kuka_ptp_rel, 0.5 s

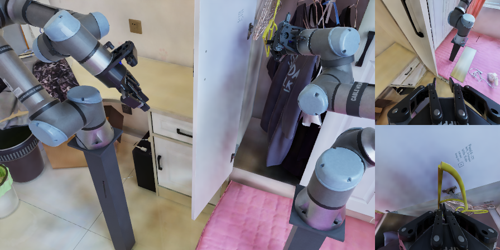R joints -19 -52 -143 -9 71 -57, 335 -142 511, 59 71 -39, 55 0 83, 5. L joints -188 -49 -130 -63 113 -36, -76 130 446, 32 -48 -82, -84 -54 -2, 41. Camera -686 -273 974, 70 30 -65, 40 -92 0

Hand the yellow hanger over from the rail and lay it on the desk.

R: PTP_REL {A1 -0.32, A2 2.69, A3 3.14, A4 -10.09, A5 3.82, A6 6.58}
R: GRIP(0.4)
L: PTP_REL {A1 -6.57, A2 -2.68, A3 -0.79, A4 4.41, A5 4.14, A6 -1.45}
L: GRIP(40.1)
